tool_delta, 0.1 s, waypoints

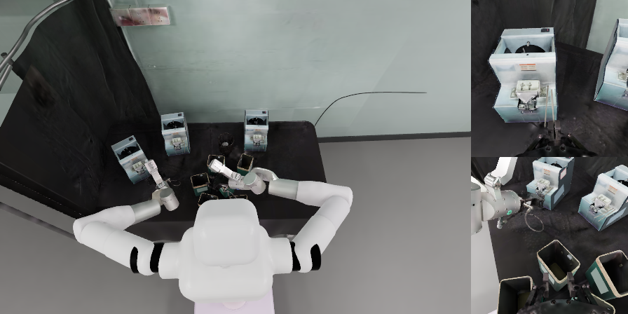R -101 1137 503, -75 59 31, 37 -2 93, 28. L -395 1218 579, -51 47 72, 82 1 57, 2. Camera 1319, 1 88 48, 100 -1 0

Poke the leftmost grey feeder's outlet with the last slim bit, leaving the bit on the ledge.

R500500500501500501502 L505501514500500500498
